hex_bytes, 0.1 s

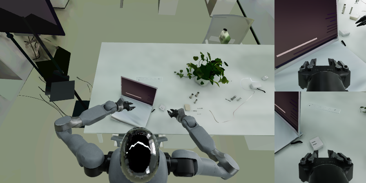R 307 1309 591, -29 70 65, 92 0 40, 31. L -20 1297 633, 60 69 41, 56 -1 -83, 41. Camera 1377, 1 86 52, 100 -1 0

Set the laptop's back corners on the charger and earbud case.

83170382F84880C7C1D7E7516CE7747A17F3866CB6
